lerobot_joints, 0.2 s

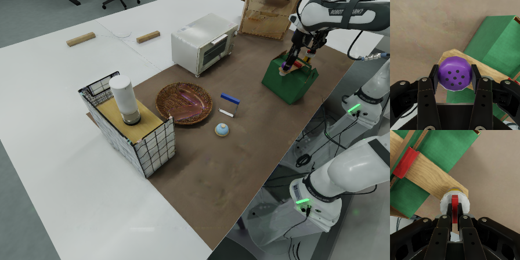R joints 4 -16 26 -124 9 106 -2, 377 -111 214, -4 -1 -100, 48 -88 -1, 9. L joints -19 -10 -17 -121 -4 112 -51, 415 86 200, 1 0 -100, 32 -95 0, 46. Camera 241 956 716, 35 -45 -82, -73 -68 6
{"right_j1.pos": 3.7, "right_j2.pos": -16.1, "right_j3.pos": 26.2, "right_j4.pos": -124.4, "right_j5.pos": 9.0, "right_j6.pos": 106.4, "right_j7.pos": -1.7, "right_grip.pos": 10, "left_j1.pos": -19.1, "left_j2.pos": -10.2, "left_j3.pos": -17.1, "left_j4.pos": -120.8, "left_j5.pos": -4.2, "left_j6.pos": 112.2, "left_j7.pos": -50.9, "left_grip.pos": 52}

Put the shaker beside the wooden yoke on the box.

{"right_j1.pos": 3.7, "right_j2.pos": -15.8, "right_j3.pos": 26.2, "right_j4.pos": -124.2, "right_j5.pos": 9.0, "right_j6.pos": 106.3, "right_j7.pos": -1.6, "right_grip.pos": 0, "left_j1.pos": -19.1, "left_j2.pos": -10.2, "left_j3.pos": -17.1, "left_j4.pos": -120.8, "left_j5.pos": -4.2, "left_j6.pos": 112.2, "left_j7.pos": -50.9, "left_grip.pos": 7}
